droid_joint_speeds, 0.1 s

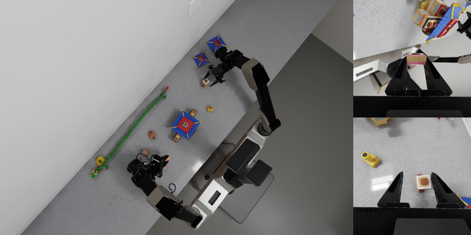R joints -14 130 -103 52 51 -87, 438 -303 97, 18 74 -64, 97 -24 0, 56. L joints -2 115 -90 69 -53 -22, 315 203 170, -10 -75 -65, 47 -61 63, 31. Camera 294 142 1303, 11 -12 -99, -75 -67 0

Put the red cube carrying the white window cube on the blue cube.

[-0.14, 0.66, -1.24, 1.13, -0.01, -0.69, 0.44, 0.00, 0.00, 0.00, 0.00, 0.00, 0.00, 1.00]
